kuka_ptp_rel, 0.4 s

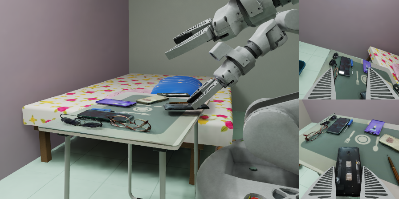R joints -87 3 -36 -136 -23 -58 1, 360 62 38, 66 32 -68, 41 -91 -2, 67. L joints 106 -6 -32 -167 -48 53 0, 373 265 226, 89 -12 -45, 6 -93 37, 85. Camera 187 941 235, 35 -92 -21, -93 -36 1

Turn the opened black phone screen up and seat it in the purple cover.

R: PTP_REL {A1 0.87, A2 3.88, A3 10.53, A4 -2.79, A5 8.56, A6 -1.04, A7 8.80}
R: GRIP(63.1)
L: PTP_REL {A1 -21.92, A2 8.72, A3 -10.58, A4 9.23, A5 -26.45, A6 23.49, A7 14.29}
L: GRIP(83.6)
